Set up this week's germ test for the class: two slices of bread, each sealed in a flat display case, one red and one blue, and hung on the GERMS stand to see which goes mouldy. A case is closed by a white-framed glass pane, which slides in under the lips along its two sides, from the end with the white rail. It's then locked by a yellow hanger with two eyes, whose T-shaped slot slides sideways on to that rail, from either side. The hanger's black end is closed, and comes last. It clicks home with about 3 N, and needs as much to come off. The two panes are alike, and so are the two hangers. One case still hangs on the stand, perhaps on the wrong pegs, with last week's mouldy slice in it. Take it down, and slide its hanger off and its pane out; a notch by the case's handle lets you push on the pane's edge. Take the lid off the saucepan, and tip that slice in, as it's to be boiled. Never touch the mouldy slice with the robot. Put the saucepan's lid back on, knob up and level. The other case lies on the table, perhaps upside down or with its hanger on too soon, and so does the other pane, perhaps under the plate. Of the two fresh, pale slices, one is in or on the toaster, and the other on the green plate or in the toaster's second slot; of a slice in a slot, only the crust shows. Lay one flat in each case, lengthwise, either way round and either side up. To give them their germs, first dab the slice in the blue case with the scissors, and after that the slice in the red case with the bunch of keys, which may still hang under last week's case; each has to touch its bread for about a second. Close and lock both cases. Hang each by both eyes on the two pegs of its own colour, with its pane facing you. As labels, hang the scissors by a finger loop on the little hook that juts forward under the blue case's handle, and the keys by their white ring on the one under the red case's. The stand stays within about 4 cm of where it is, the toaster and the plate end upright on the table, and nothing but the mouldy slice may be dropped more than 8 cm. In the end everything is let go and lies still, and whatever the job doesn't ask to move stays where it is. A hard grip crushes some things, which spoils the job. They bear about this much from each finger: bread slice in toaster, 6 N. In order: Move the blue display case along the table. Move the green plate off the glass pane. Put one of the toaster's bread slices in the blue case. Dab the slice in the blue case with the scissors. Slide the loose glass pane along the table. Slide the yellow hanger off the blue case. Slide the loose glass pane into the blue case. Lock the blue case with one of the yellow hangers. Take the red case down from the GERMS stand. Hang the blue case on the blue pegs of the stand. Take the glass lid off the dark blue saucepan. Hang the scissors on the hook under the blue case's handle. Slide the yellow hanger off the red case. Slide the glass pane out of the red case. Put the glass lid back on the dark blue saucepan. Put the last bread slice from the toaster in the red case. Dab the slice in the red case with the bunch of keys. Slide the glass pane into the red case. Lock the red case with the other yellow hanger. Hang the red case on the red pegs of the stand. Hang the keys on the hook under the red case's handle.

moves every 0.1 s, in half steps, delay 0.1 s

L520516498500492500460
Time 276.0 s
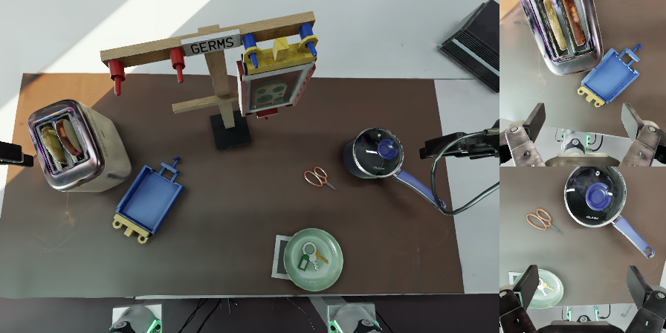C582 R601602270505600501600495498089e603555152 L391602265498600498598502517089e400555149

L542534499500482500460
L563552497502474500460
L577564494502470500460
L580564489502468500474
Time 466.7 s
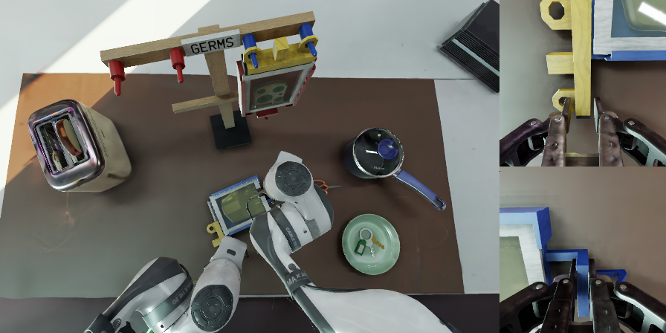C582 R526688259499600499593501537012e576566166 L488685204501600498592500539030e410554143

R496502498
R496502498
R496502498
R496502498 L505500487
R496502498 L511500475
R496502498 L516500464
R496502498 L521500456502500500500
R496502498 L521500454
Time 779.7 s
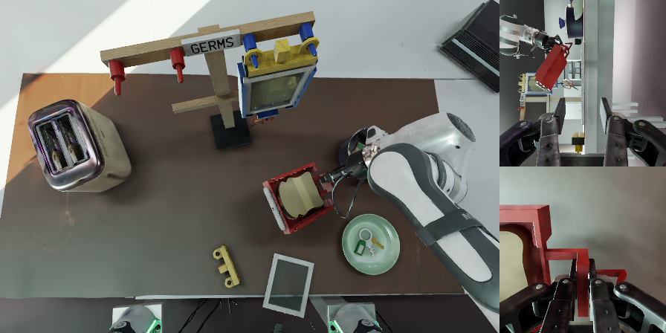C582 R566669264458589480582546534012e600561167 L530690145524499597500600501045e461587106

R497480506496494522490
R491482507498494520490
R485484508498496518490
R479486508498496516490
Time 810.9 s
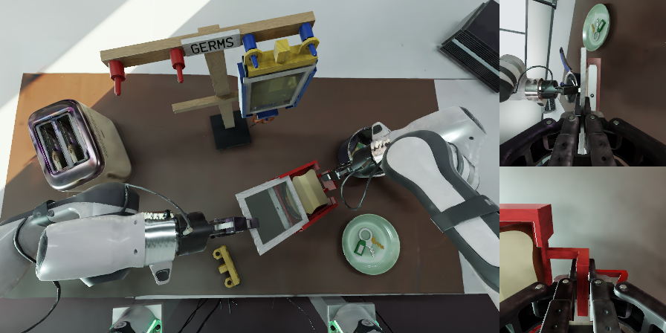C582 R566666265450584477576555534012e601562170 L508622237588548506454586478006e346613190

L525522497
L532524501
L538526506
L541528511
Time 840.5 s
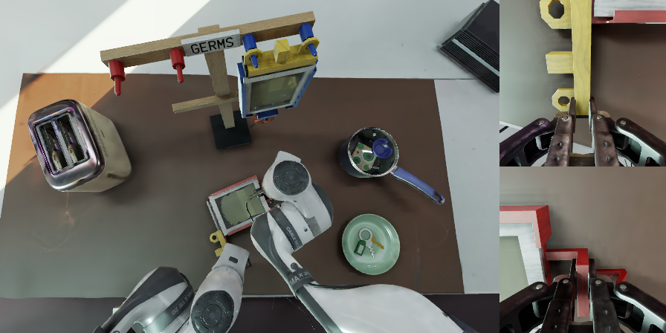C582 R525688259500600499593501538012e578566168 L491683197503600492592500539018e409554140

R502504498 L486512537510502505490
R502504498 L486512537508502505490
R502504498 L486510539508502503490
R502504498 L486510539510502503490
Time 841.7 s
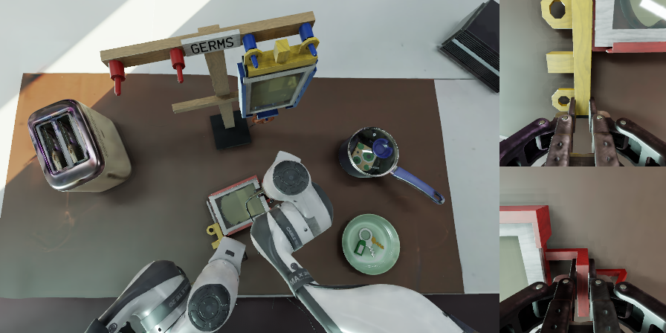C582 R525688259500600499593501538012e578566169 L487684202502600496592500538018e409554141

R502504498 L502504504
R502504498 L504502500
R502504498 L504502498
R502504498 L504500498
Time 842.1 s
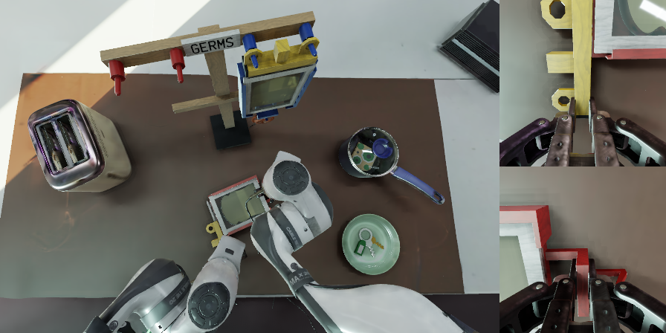C582 R525688259500600499593501538012e578566169 L487685203501600497592500538018e410554142

R502504498
R502504498
R502504498
R502504498
R502504498
R502504498 L502500498500500500514
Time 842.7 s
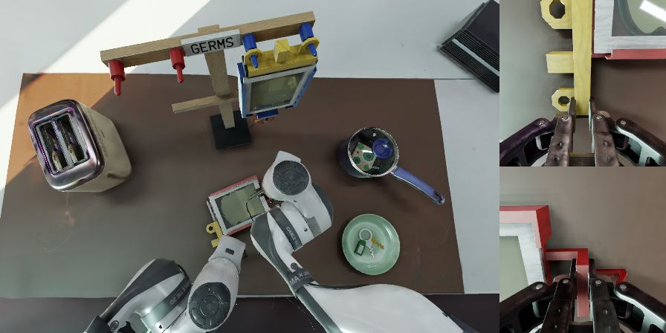C582 R525688259500600499593501538012e578566169 L487685203501600497592500539018e410554142

R502504498 L502500498500500500513
R502504498 L502500498500500500513
R502504498 L500500498500500500505
R502504498 L494502499
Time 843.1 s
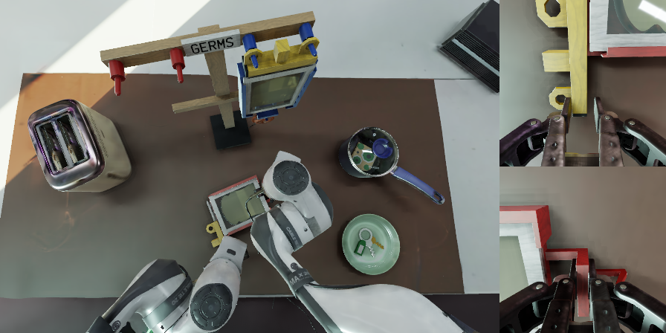C582 R525688259500600499593501538012e578566169 L488685203501600497593500538031e411554142

R502504498 L492500499
R502504498 L492500499
R502504498 L492500499
R502504498 L492500499
R502504498 L492500499
R502504498 L492500499
R502504498 L500500486
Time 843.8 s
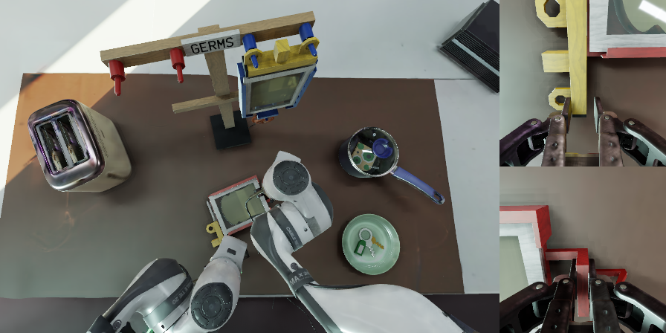C582 R525688259500600499593501538012e578566169 L488685204501600497592500538030e411554142

R502504498 L505500472502500502500
R502504498 L510498461
R502504498 L515498451504502502500
R502504498 L518496448
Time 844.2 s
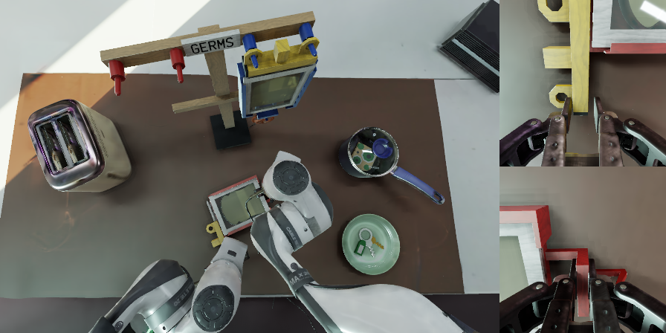C582 R525688259500600499593501538012e578566169 L489686202500600497592501539030e411554142

R502504498 L518494448506502501500
R502504498 L510492461
R502504498 L505490474
R502504498 L488494481
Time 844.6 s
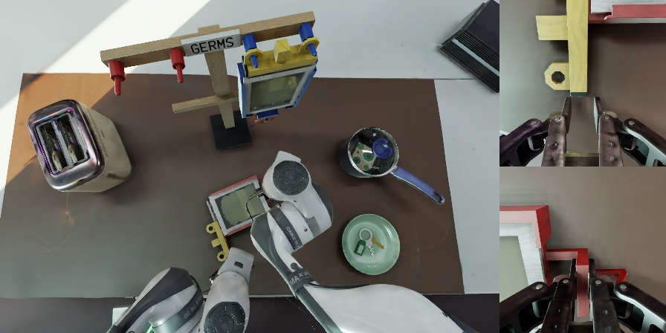C582 R525688259500600499593501538012e578566169 L492687196499600498592502539030e411554141

R502504498 L474498481
R502504498 L464502476
R502504498 L458504475
R502504498 L465498490
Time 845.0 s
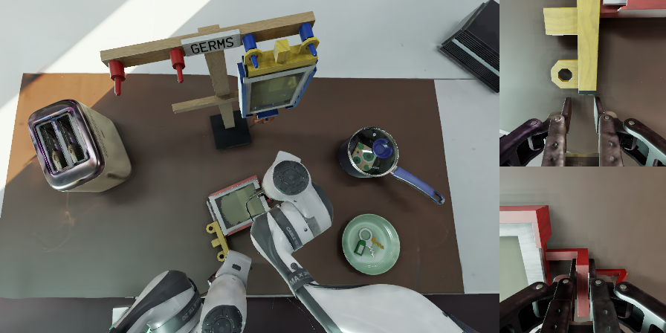C582 R525688259500600499593501538012e578566169 L489688194498600498592502539030e411554140

R502504498 L471492505
R502504498 L476488519
R502504498 L479488530
R502504498 L478488536502504496500
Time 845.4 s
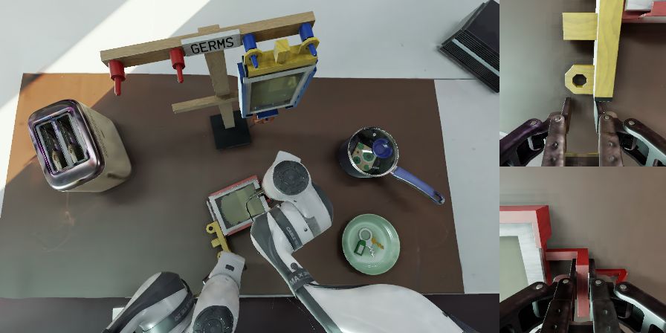C582 R525688259500600499593501538012e578566169 L486689194498600498591502540030e409554139

R502504498 L477490542502506496500
R502504498 L479490544502506498500
R502504498 L481490548502506498500
R502504498 L483490548502506498500
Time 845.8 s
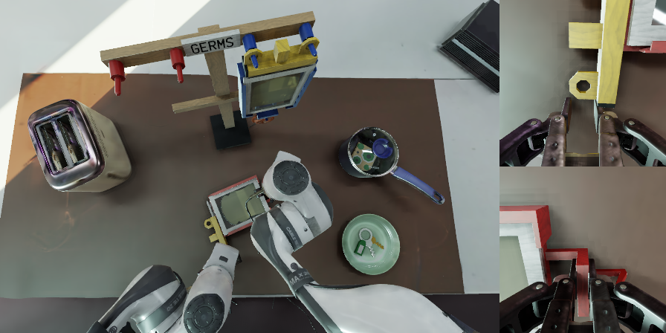C582 R525688259500600499593501538012e578566169 L482689200499600499591502541030e408554140

R502504498 L484490551502506498500
R502504498 L486492553502506498500
R502504498 L488494553502506498500
R502504498 L491498547502506500500
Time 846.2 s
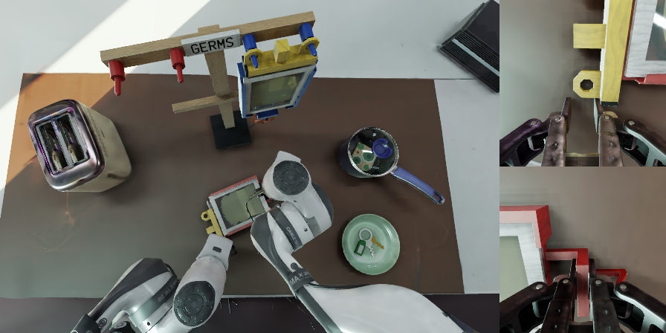C582 R525688259500600499593501538012e578566169 L478688206500600499591500541030e408554141

R502504498 L493500544500506500500
R502504498 L498502536500506500500
R502504498 L498502534500506500500
R502504498 L499502532500506500500
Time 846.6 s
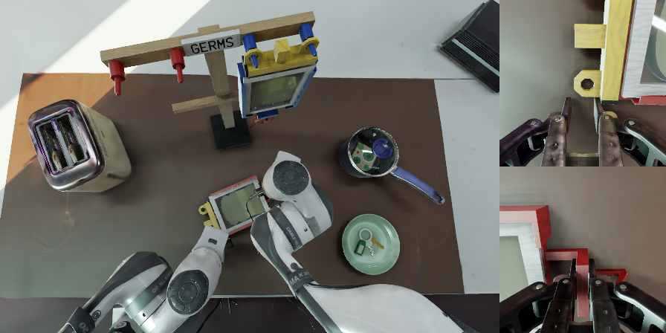C582 R525688259500600499593501538012e578566169 L476688211500600500591500541030e408554142

R502504498 L499500532500506500500
R502504496 L496500534
R502504496 L496500536
R502504496 L499500530
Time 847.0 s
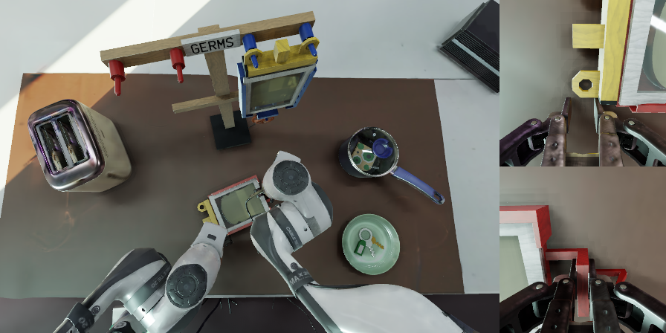C582 R525688259500600499593501537012e578566169 L475688213500600500591500541030e408554143

R502504496 L502500522
R502504496 L504500519
R502504496 L504498519
R502504496 L510496503
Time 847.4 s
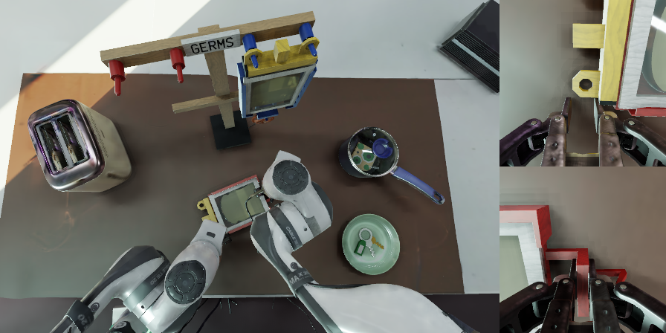C582 R525688259500600499593501537012e578566169 L475688214500600500592500540030e409554144

R502504496 L515496488
R503504494 L518460484
R503504494 L520422482
R503504494 L518396480
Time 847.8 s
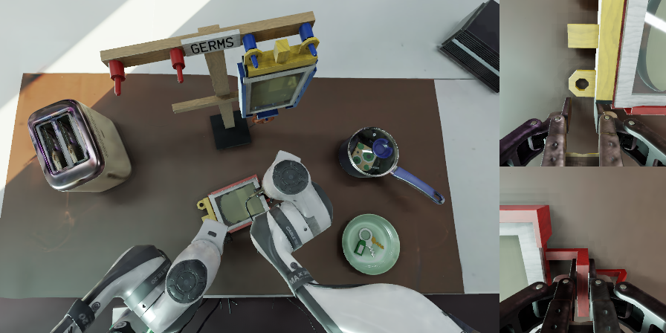C582 R525688259500600499593501537012e578566169 L477686215500600500592500539030e408554143

R503504494 L515380477
R503504494 L507408475
R503504494 L501442472
R503504494 L499474472
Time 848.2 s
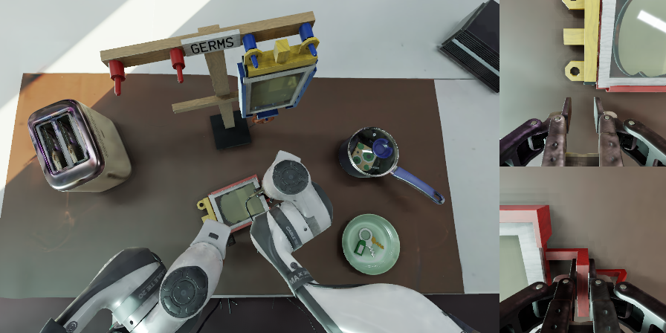C582 R525688259500600499593501537012e578566169 L478673216500600500592500539030e404554139

R503504494 L499490472
R503504494 L501496474
R503504494 L501496474
R503504494 L501496476
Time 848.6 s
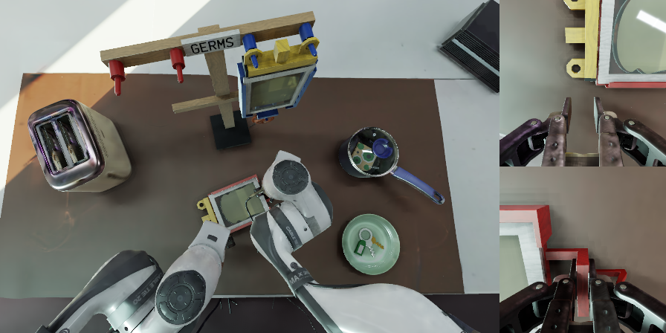C582 R525688259500600499593501537012e578566169 L479672215500600500592500538030e403554138

R503504494 L498494482
R503504494 L495494487
R503504494 L493494493
R503504494 L494496497
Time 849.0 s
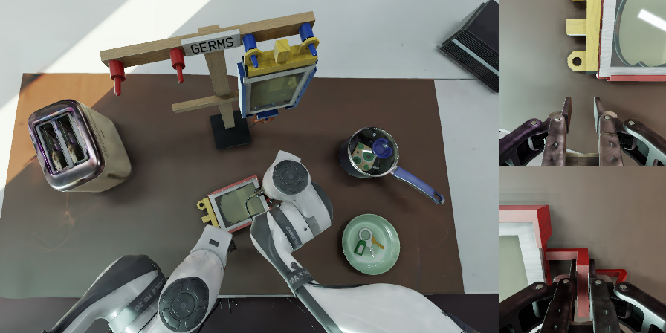C582 R525688259500600499593501537012e578566169 L479671212500600500592500539030e402553137

R503504494
R503504494
R503504494 L500502504
R503504494 L502504504
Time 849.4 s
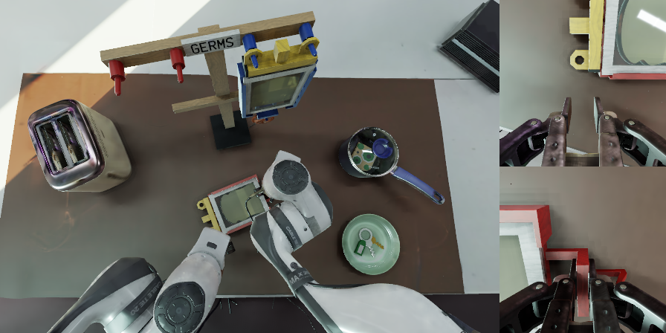C582 R525688259500600499593501537012e578566169 L478671212500600500592500539030e401553136

R503504494 L502502504
R503504494 L502502504
R503504494 L502502504
R503504494 L502502504
R503504494 L502502504
R503504494498498500514 L502502504
R503504494498498500512 L502502504
R503504494498498500512 L502502504
R500502496 L502502504
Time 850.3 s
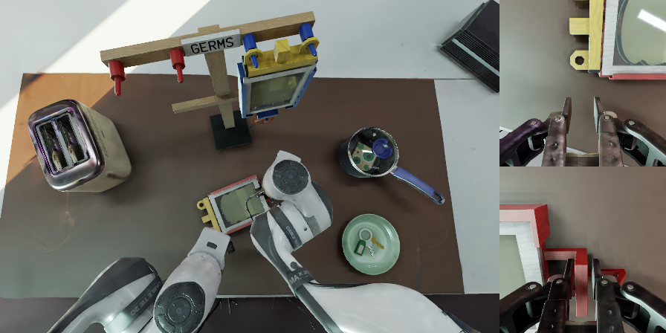C582 R526689259500600498593501537025e578566169 L478671212500600500592500539030e401553136

R498500496 L502502504
R498500496 L502502504
R498500496 L502502504
R498500496 L502502504
R498500496 L502502504
R498500496 L502500504
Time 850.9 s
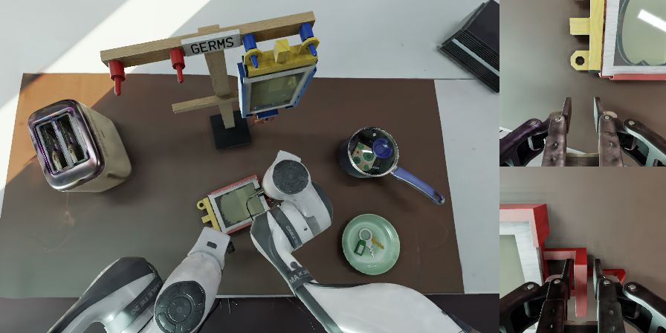C582 R526689259500600498593501537024e578566169 L478671212500600500592500539030e401553136

R498500496 L504500504
R498476496 L504498504
R498450496 L502500502
R500426496
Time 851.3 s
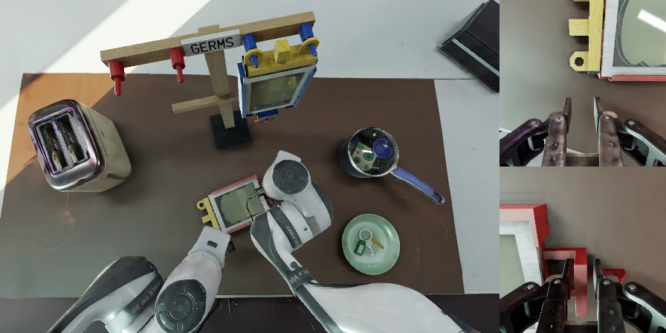C582 R526689259500600498593500537024e578566169 L478671212500600500592500539030e402553136

R498402500
R500408498
R505424494
R507444493
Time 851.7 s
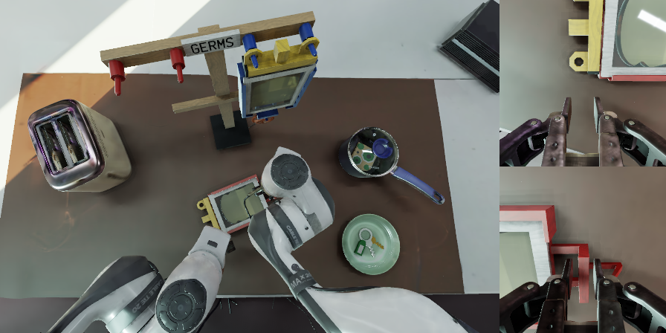C582 R525682260501600497593501537024e579566168 L478671213500600500592500539030e402553136

R509458491
R509462491
R509462491
R509464491
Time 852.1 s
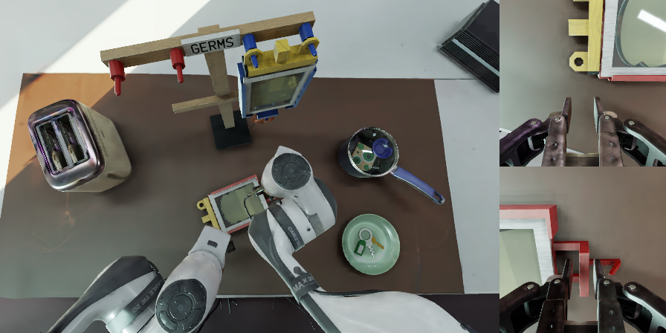C582 R525680259500600497593501537024e580565167 L478671213500600500592500539030e402553136

R509472493
R509486495
R507498495
R504508496
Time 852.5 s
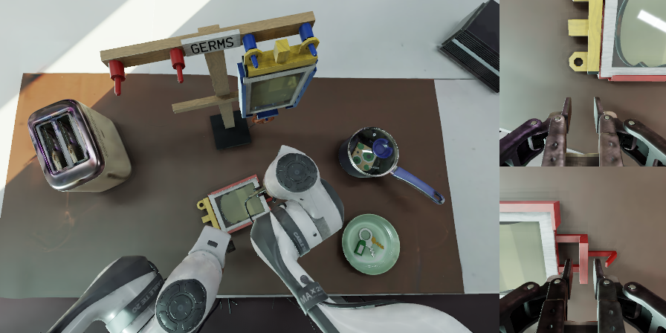C582 R525675259500600498593501538024e581563165 L478671213500600500592500539030e402553136

R502508500
R500506504
R497502506
R495502508
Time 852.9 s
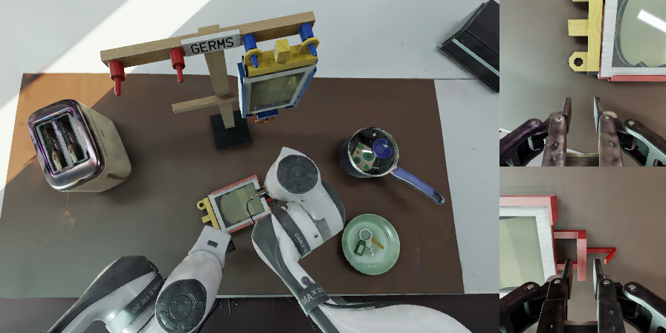C582 R526676258500600497593501538024e582563164 L478671213500600500592500539030e402553136

R495502508
R495502508
R497502506
R497502506
R498502504
R498502504
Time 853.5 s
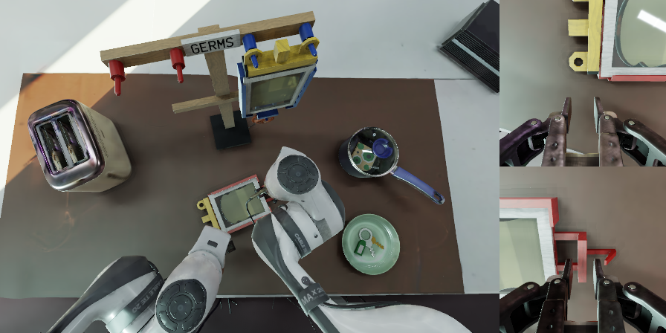C582 R526676258500600498593501538024e582563164 L478671213500600500592500539030e402553136

R498502502
R498502502
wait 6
R514498502e506498497
R554490502e524486484
R615480494500504500500e552472465
R683470478500506498500e581456436
R739460446500508498500e608442397
R768456404500508500500e622436356
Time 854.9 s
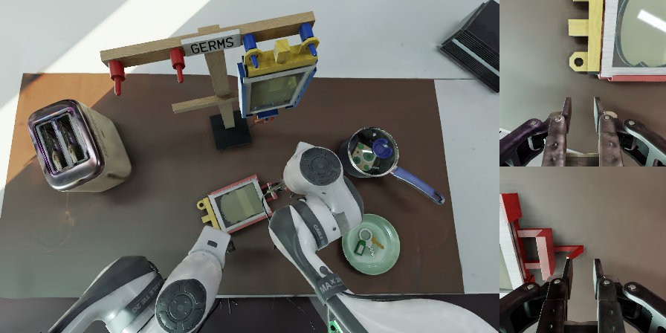C582 R542676261502600497593499536024e587561163 L478671213500600500592500539030e402553136

R692460404502506502500e594450371
R681470375502506504500e589458349
R671486350e581470334
R682502329500504504500e574482317
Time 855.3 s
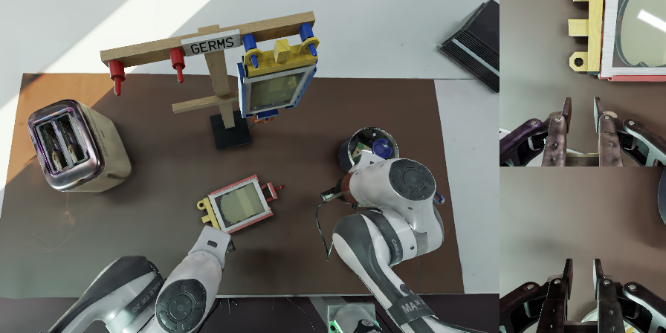C582 R576672252502600496595499532024e600555148 L478671213500600500592500539030e402553136

R675512318499504506500e563494308
R642516322501504506500e547504312
R597518346505502507500e530512332
R551512385505500507500e519516367
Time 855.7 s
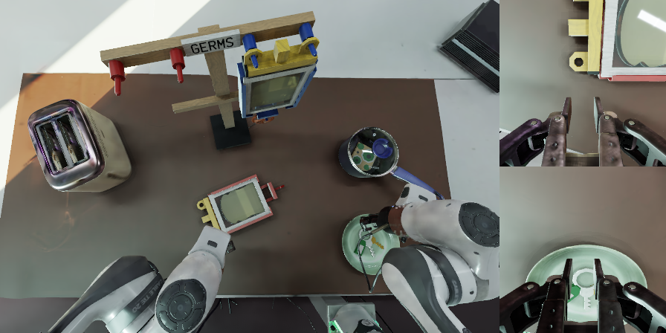C582 R603674230501600493596501530024e608553129 L478671213500600500592500539030e402553136

R518506426506500505500e512514409
R503500458506500503500
R496496477
R498496484
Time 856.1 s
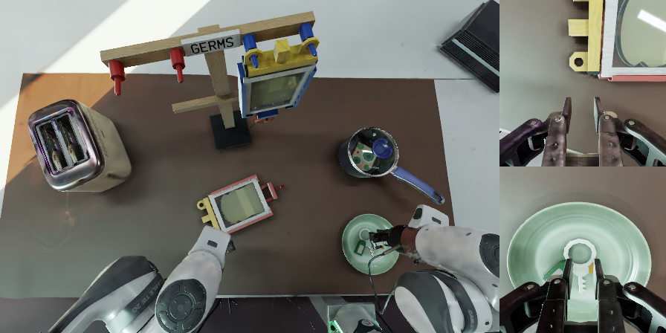C582 R608676220500600494596502529024e609554118 L478671213500600500592500539030e402553136

R498496484
R498496484
R498496484
R500496486
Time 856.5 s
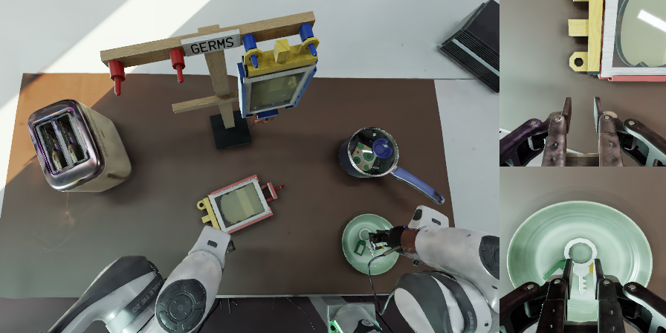C582 R608676219500600494596502530024e609554117 L478671213500600500592500539030e402553136

R499496490
R500496496
hold
hold
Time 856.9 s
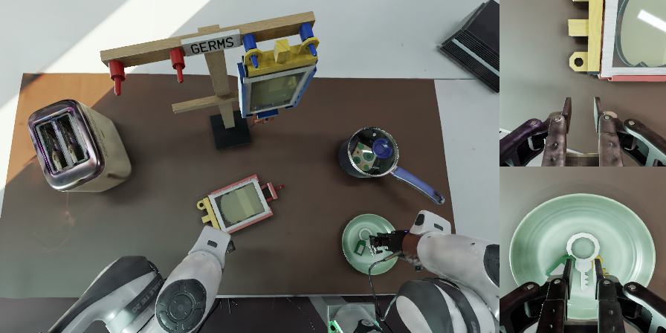C582 R607675218499600496595502530024e610555114 L478671213500600500592500539030e402553136

R500502504
R500504504
R500504504
R500504504
R500504504
R500504504
R500504504
R500504504 L506496505e504500502
R500504504 L518492518e517502514
R500502504 L538486540e535504532
L563480565e559508553
L589482592e586514578
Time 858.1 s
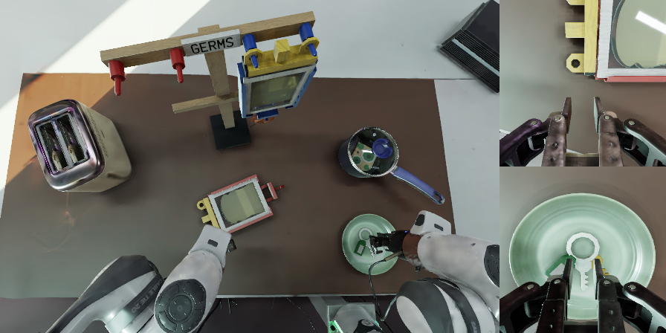C582 R607676218499600496596502529024e610555114 L480669215501600501592498539030e403554137

L607492610495500506500e612526601
L623504622493500507500e630538619
L635516627491500507500e641554628
L641526628491500505500e643568630
